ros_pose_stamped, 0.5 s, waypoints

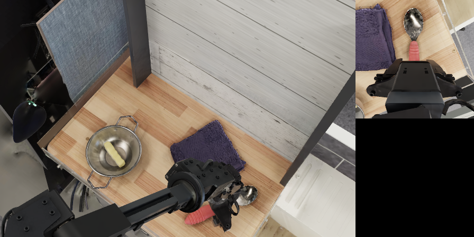R 285 -71 38, 1 0 -100, -51 -86 0, 42. Camera 99 -137 762, 35 26 -90, 60 -80 0
pose: {position: {x: 0.2845, y: -0.0709, z: 0.0380}, orientation: {x: -0.965, y: 0.263, z: -0.007, w: 0.001}}
gripper: {position: 0.0421}

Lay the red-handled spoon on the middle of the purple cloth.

pose: {position: {x: 0.2839, y: -0.0686, z: 0.0164}, orientation: {x: -0.967, y: 0.254, z: -0.003, w: 0.001}}
gripper: {position: 0.0417}
